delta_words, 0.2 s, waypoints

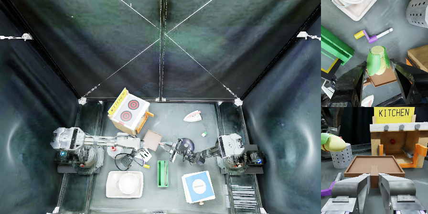R 25 1135 291, -90 10 42, 42 3 91, 12. L -96 1075 229, -1 100 0, -74 -1 67, 49. Camera 1231, 1 90 44, 100 -1 0

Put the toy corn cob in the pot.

R left 1 up 28 near 23 tipnear 11 ccw 7 tipright 6 close 12 L left 32 down 3 near 66 cw 7 tipright 1 close 7
